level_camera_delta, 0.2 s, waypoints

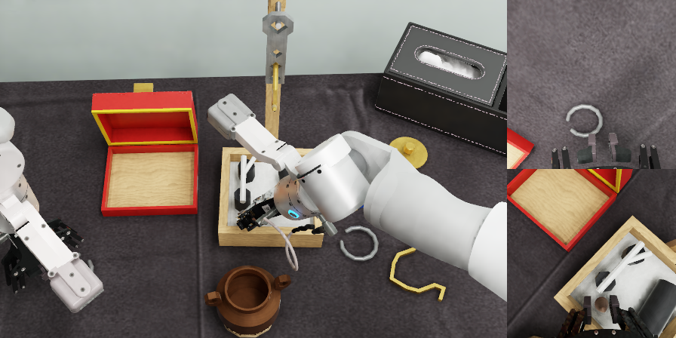R -1 790 460, -35 87 36, 72 0 70, 23. L -275 788 367, 2 100 -2, -71 0 -70, 17. Camera 838, 0 83 56, 100 0 0

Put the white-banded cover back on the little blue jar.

R501479501500500500499 L500500500500500500501
